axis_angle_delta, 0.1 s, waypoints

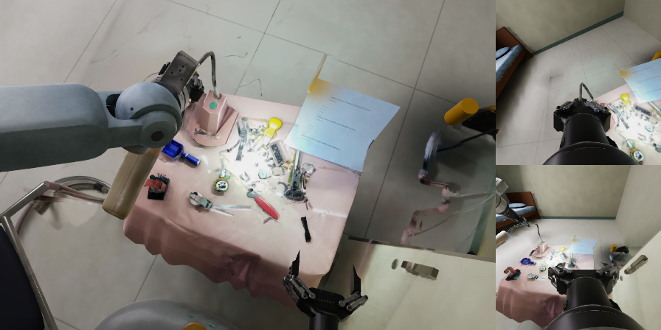R 427 -200 234, 82 14 -55, 15 -99 -2, 104. L 697 205 236, 66 17 -73, -14 -93 -35, 10. Camera 357 -67 949, 25 10 -96, 38 -93 0

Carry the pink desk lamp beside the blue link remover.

left position: 0.4 0.6 0.2; rotation: -0.06 -0.95 0.31 0.9; gripper: 0.0
